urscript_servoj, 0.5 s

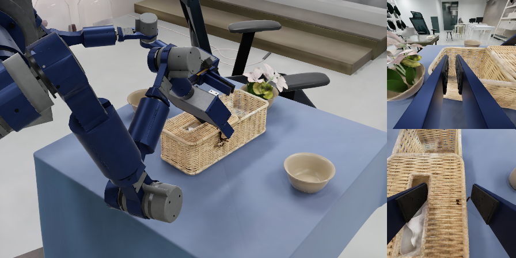R joints -68 98 56 -102 -6 88 19, 497 -61 93, 59 17 -79, 27 -96 0, 71. L joints -120 -91 106 -60 -79 53 80, 622 77 107, 40 -88 -25, -91 -41 -1, 11. Camera -56 -904 715, 42 74 -53, 87 -50 0
servoj([-1.1847, 1.7032, 0.9758, -1.7767, -0.1089, 1.5387, 0.3339]) # right
rq_move(45) # right
servoj([-2.0970, -1.5951, 1.8465, -1.0468, -1.3799, 0.9206, 1.3971]) # left
rq_move(224) # left

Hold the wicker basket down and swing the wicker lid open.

servoj([-1.1843, 1.7053, 0.9813, -1.7315, -0.1100, 1.4944, 0.3329]) # right
servoj([-2.0997, -1.5997, 1.8404, -1.0250, -1.3880, 0.9203, 1.4201]) # left
rq_move(227) # left
